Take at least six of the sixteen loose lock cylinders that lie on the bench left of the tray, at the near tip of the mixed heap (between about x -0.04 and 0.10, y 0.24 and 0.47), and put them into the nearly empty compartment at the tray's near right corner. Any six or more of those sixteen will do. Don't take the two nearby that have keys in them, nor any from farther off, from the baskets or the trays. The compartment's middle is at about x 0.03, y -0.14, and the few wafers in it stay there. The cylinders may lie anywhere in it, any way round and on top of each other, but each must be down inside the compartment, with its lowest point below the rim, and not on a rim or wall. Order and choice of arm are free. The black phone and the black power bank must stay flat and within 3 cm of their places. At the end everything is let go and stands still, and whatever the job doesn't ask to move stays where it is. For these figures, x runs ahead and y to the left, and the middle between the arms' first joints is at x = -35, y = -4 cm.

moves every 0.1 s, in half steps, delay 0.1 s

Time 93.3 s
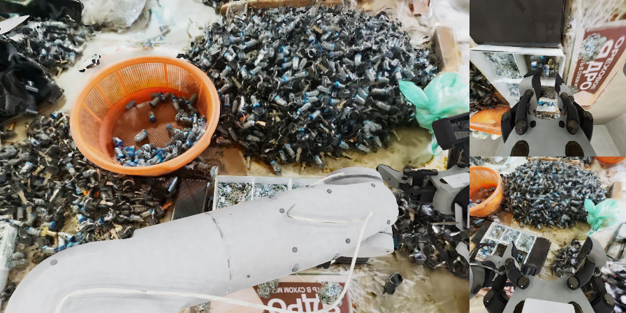C566 R571623306478556580596501526121e628635210 L538664275500600500496500400022e468574247

L456428500500490488540
L431440500501484482540
L421458499501484478540
L422470495501484478540
L438482495500488484540
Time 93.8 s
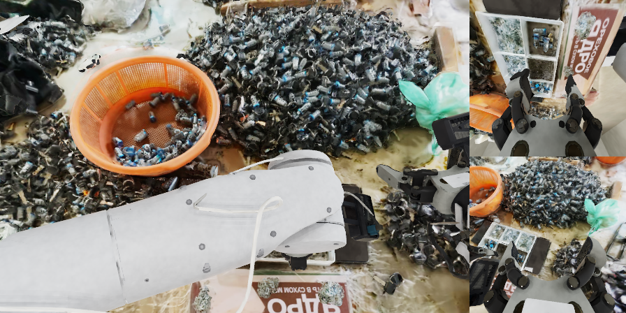C566 R571623306478556580596501526121e628635210 L525650275514599500506500400072e448566245

L456486498502492488540
L480492499501496492525
L494496501500498498511
hold
hold
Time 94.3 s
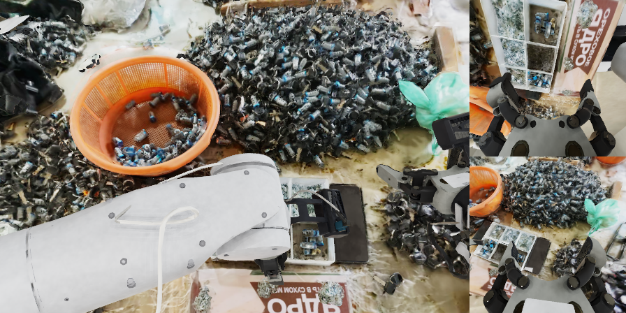C566 R571623306478556580596501526121e628635210 L517648274521598502511500401119e435566240

hold
hold
hold
hold
hold
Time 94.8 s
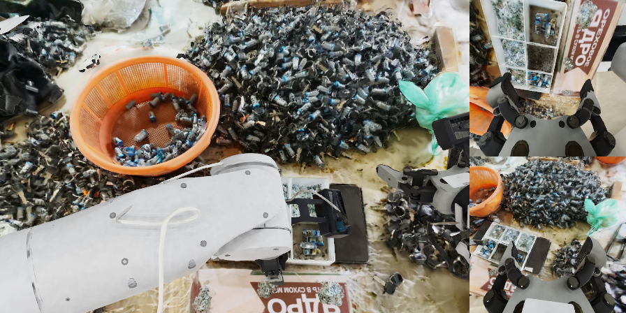C566 R571623306478556580596501526121e628635210 L518648274521598502511500401119e435566240

hold
hold
hold
hold
hold
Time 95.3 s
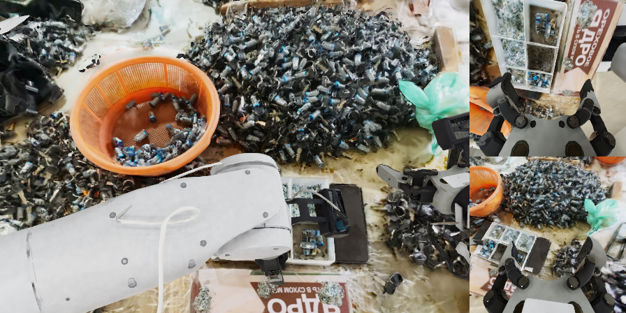C566 R571623306478556580596501526121e628635210 L518648274521598502511500401119e435566240

hold
hold
hold
hold
hold
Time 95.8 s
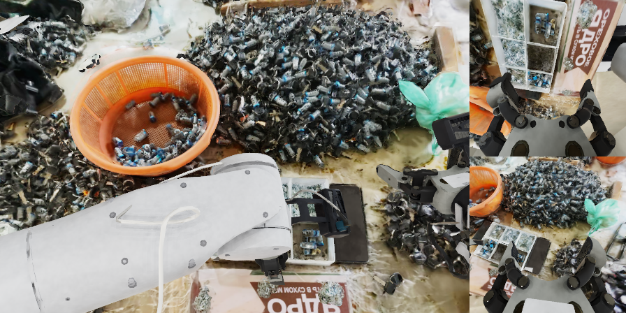C566 R571623306478556580596501526121e628635210 L518648274521598502511500401119e435566240

done
